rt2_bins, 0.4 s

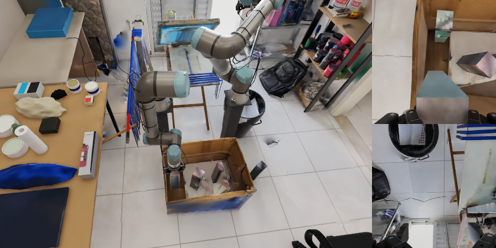R 372 -348 426, 48 -2 -88, 3 100 -1, 88. L -431 223 -193, 7 3 -100, 6 -100 -2, 55. Camera -1037 220 1119, 60 -7 -79, -12 -99 0

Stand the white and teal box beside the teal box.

0 128 128 128 128 128 128 0 171 122 65 128 128 122 210
